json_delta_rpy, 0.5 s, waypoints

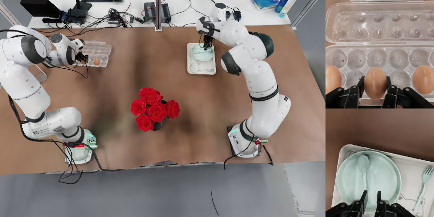R 671 -355 98, 1 2 -100, -99 -12 -1, 23. L 606 579 55, 30 -4 -95, -11 -99 0, 43. Camera -301 24 1160, 40 -3 -91, -4 -100 1

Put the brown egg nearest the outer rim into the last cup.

{"right": {"position": {"x": 25.7, "y": -1.7, "z": -12.9}, "rotation": {"roll": -1.2, "pitch": 0.9, "yaw": 2.3}}, "left": {"position": {"x": 0.6, "y": -2.0, "z": -2.6}, "rotation": {"roll": -0.4, "pitch": -0.2, "yaw": -0.1}, "grip": 0.48}}
